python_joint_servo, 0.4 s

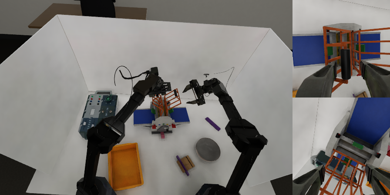R joints 0 25 -16 34 71 56, 518 -175 264, 19 54 -82, -85 -33 -41, 61. L joints -32 24 -31 2 73 -40, 479 2 318, 36 -17 -92, 10 -97 22, 35. Camera -73 63 980, 62 1 -78, 5 -100 3
right.servo_j([0.007, 0.430, -0.287, 0.586, 1.246, 0.970])
right.gripper.move(0.061)
left.servo_j([-0.551, 0.421, -0.549, 0.038, 1.280, -0.701])
left.gripper.move(0.035)

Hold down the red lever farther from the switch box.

right.servo_j([0.023, 0.687, -0.339, 0.781, 1.372, 1.238])
right.gripper.move(0.062)
left.servo_j([-0.726, 0.204, -0.301, 0.182, 1.226, -0.803])
left.gripper.move(0.036)
